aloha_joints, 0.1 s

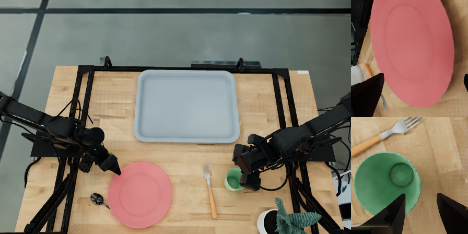R joints 26 78 57 -57 4 43, -108 -217 135, -3 22 -98, 95 -28 -9, 31. L joints -14 40 10 -14 19 109, -110 258 74, -49 -56 -67, 45 50 -74, 80. Camera -318 30 1043, 40 0 -92, 2 -100 0
[-0.237, 0.699, 0.166, -0.248, 0.336, 1.901, 1.00, 0.460, 1.358, 1.001, -0.994, 0.063, 0.743, 0.39]

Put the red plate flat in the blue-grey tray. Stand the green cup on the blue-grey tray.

[-0.278, 0.830, 0.142, -0.080, 0.309, 1.865, 1.00, 0.454, 1.377, 0.973, -0.944, 0.062, 0.732, 0.38]
